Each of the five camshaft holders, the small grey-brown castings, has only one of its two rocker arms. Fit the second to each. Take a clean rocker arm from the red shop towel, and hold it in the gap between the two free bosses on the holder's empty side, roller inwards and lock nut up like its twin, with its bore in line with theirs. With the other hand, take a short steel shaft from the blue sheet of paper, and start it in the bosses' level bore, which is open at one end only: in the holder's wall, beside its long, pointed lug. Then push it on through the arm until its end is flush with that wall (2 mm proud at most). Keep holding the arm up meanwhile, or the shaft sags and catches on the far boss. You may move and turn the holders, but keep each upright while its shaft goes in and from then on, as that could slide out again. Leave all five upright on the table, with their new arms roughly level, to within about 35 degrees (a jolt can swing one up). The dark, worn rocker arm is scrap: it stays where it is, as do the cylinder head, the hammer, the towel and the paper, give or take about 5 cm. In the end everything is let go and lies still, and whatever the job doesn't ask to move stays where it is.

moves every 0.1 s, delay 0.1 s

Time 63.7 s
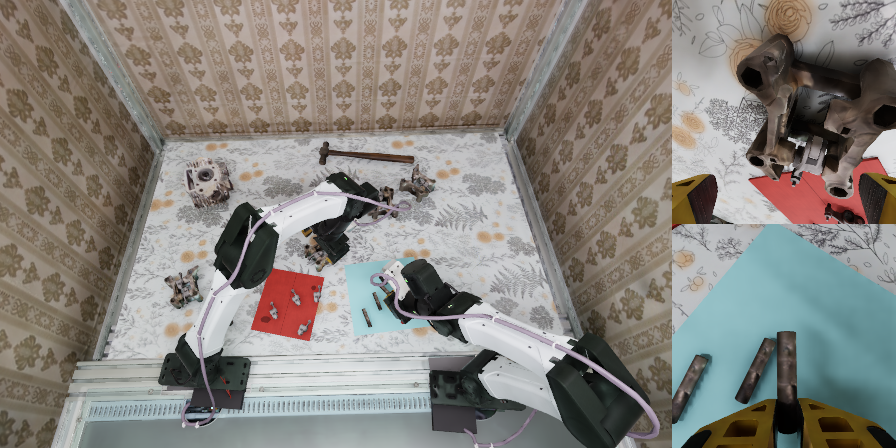C558 R525727338460582541572501569009 L476717363466594506576531443073

R457485551506498505492 L471498444510435473500
R455483553507498506492 L476512446511429470500
R459487545506498506492 L483517454511431470500
R462491539505498504492 L490517459511435470500
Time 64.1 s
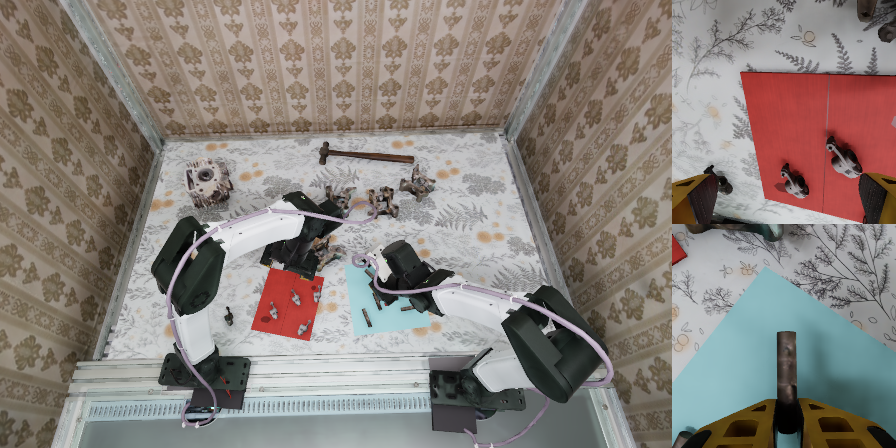C558 R515726350459581542572501569009 L457719343472596497596527494073

R467494529503498503492 L499513469511445472500
R470496522503498503492 L504511476510454474500
R475496515503498503492 L513507487508467477500
R478497510502498502492 L517505493506476480500
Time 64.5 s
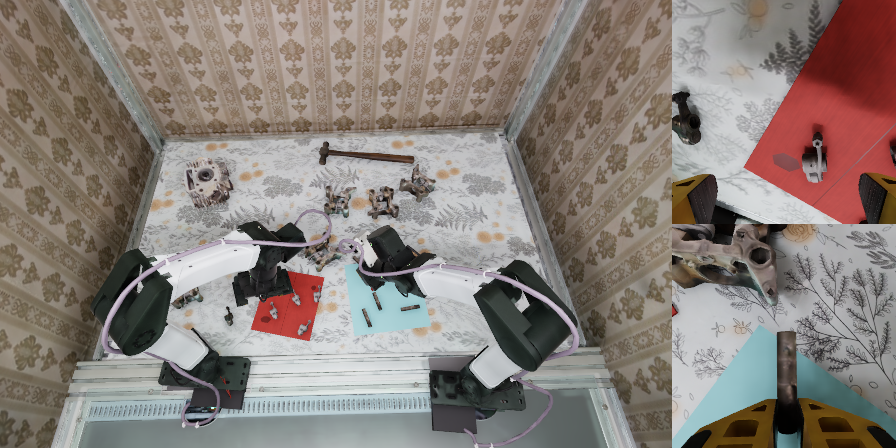C558 R510726357459581541572501570009 L447722331484599497590515540073

R481496508502498502492 L522503501504486482500
R484494507503499503492 L524502504503491484500
R487495505502499503492 L525501505503495484500
R488496505502499503492 L525500505502496485500
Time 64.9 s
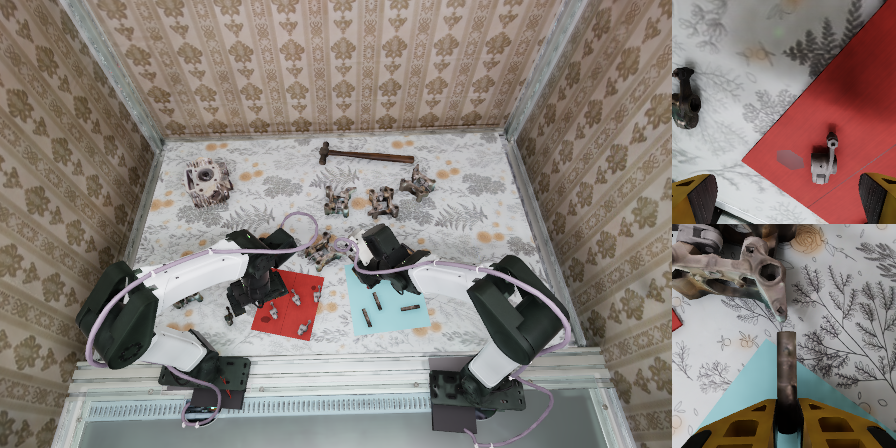C558 R508726357458581541571501570009 L447723330487599498586512549073

R488496505502499503492 L524500504502497485500
R488496505502499502492 L524499505502498486500
R489496505502500502492 L522499505502498487500
R492495505502500502492 L518500504502499490500
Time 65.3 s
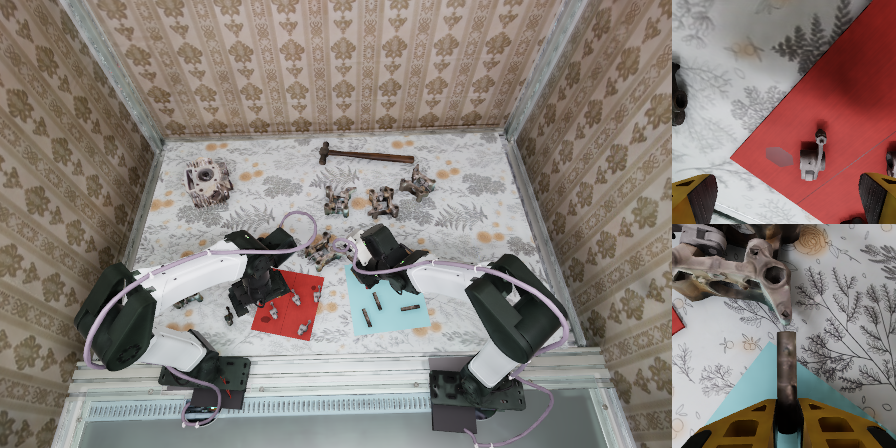C558 R506726358458581541570501571009 L450723331493600499586506551073

R496496503 L513500503501499493500
R499499502 L508500502501500496500
L504500501
hold
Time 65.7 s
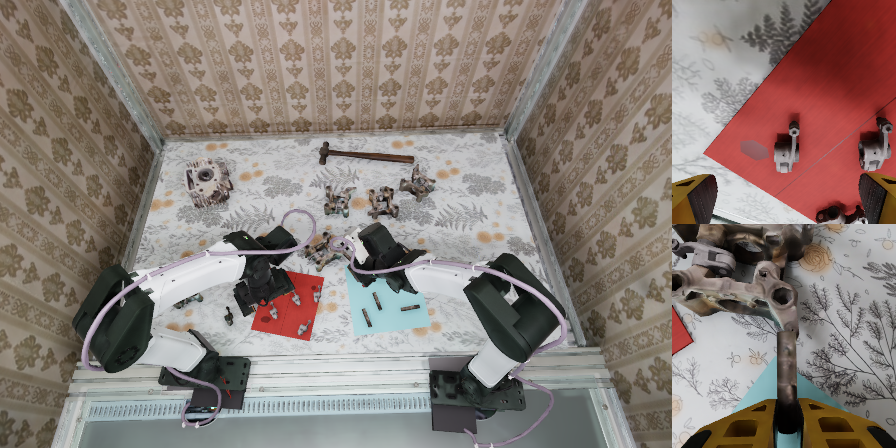C558 R505725358456580542570501571009 L453723332500600500585500552073

hold
hold
hold
L498506502500501501465
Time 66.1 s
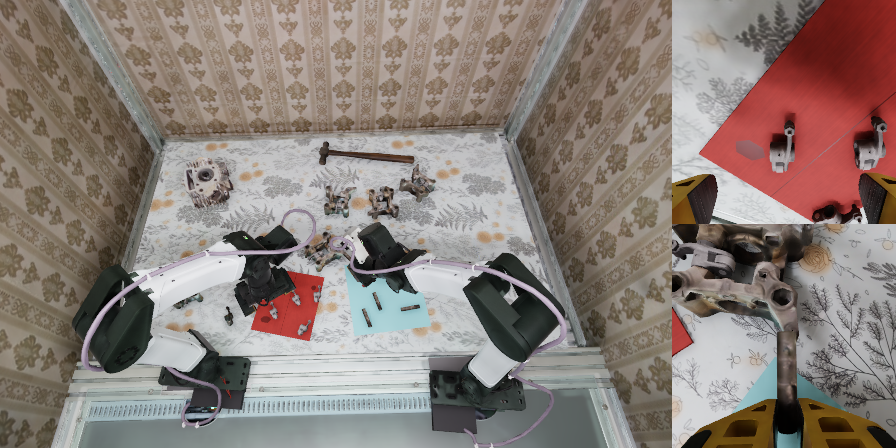C558 R505725358456580542570501571009 L453723332500600501585499552073

L497511505500501500465
R498501499500502500492 L497517507500502500481
R496502498 L498519508
R494502498500503499492 L499520508499503501500
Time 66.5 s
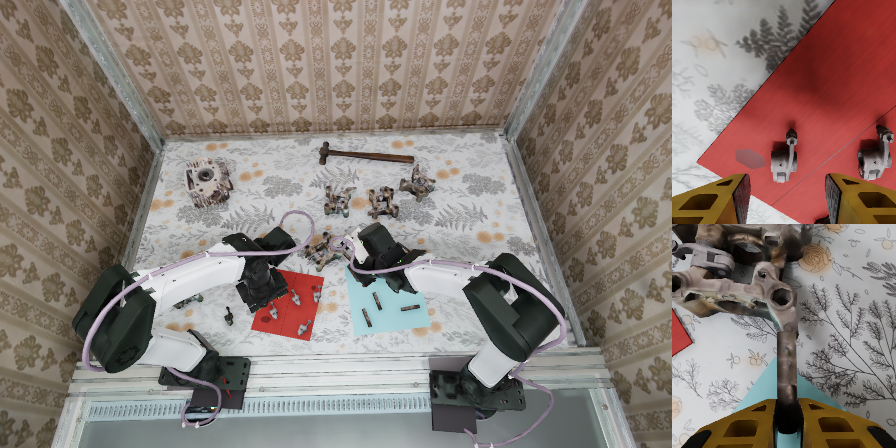C558 R504726358457580542571501570009 L452727333501600501585499553038

R495501499 L500515506499503501500
R496501500500504499492 L500513505500503501500
R496501500500504499492 L500512503
R496503499499504499492 L499513502499503501500
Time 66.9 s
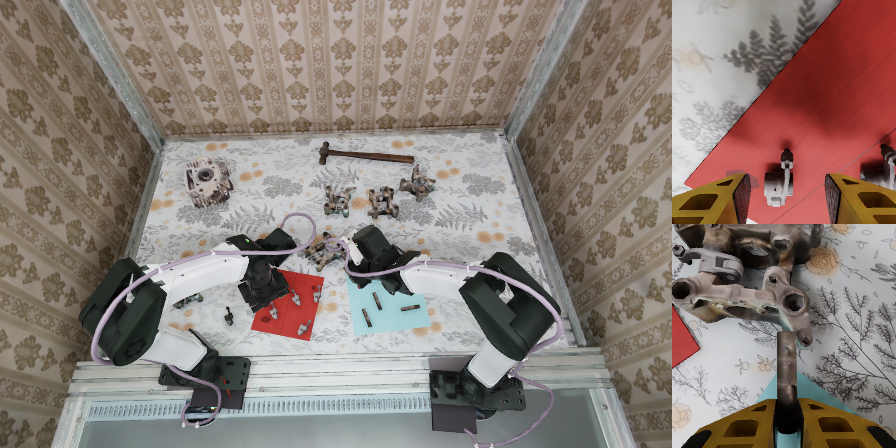C558 R502726358458580543573501569009 L453729334501600502585498553038

R497502498499503499492 L499511501498502501500
R497503498499504499492 L499510501499502501500
R497504497499505498492 L499510501
R496504497499505498492 L498511501498502502500
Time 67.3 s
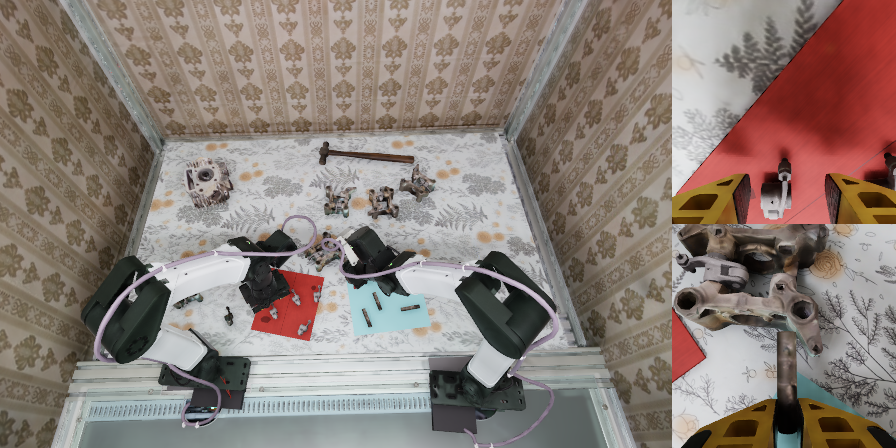C558 R500726357459580544575501567009 L453731334501600502585498553038

R499503498499504498492 L498509501498502502500
R503503499499503498492 L498507501498502502500
R505503499 L498505501
R505504498 L498505500499502502500
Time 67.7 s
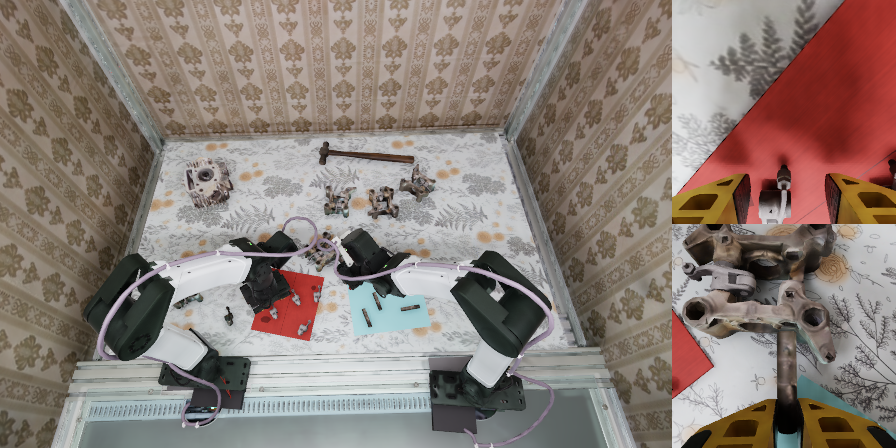C558 R499726357460580545576501565009 L453732334501600502585498553038

R504504498 L498505500499502502500
R504504498 L498505500498502502500
R504503497 L498504499498502501500
R503503497 L498502500
